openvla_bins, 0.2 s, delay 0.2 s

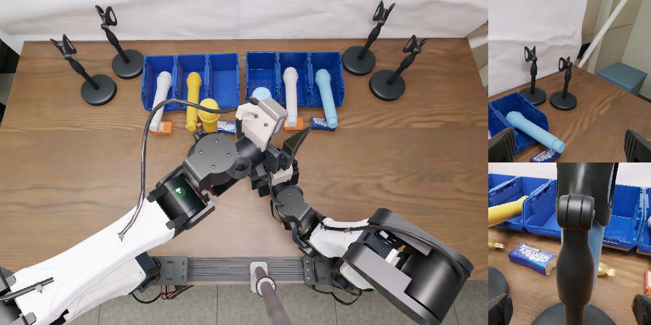R 56 -14 702, -32 -81 50, 94 -32 9, 74. L 86 -77 491, 76 -59 27, 64 66 -39, 66. Camera 791, -1 -30 -95

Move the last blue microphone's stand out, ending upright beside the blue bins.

127 124 130 128 128 128 204 130 130 128 129 129 129 179
